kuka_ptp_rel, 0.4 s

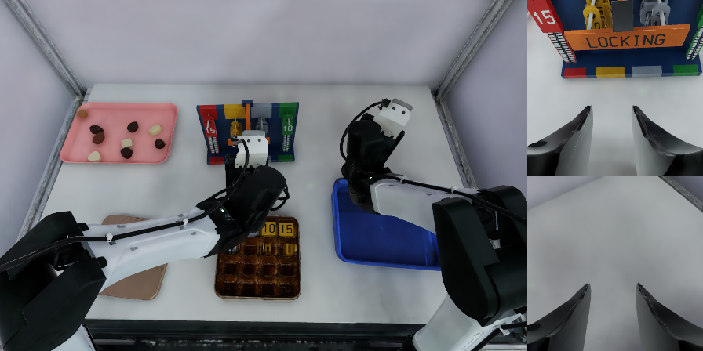R joints 14 107 54 34 46 16, 486 -295 131, 82 -52 -22, -54 -84 -3, 37. L joints -51 109 64 13 -53 -20, 390 25 132, 94 10 -32, 8 -99 -9, 35. Camera 27 -23 737, 49 1 -87, 1 -100 0

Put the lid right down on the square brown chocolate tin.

R: PTP_REL {A1 6.49, A2 -3.21, A3 1.04, A4 -13.58, A5 3.17, A6 9.88}
R: GRIP(37.3)
L: PTP_REL {A1 2.09, A2 -4.73, A3 -0.64, A4 -13.59, A5 3.58, A6 -9.13}
L: GRIP(35.4)
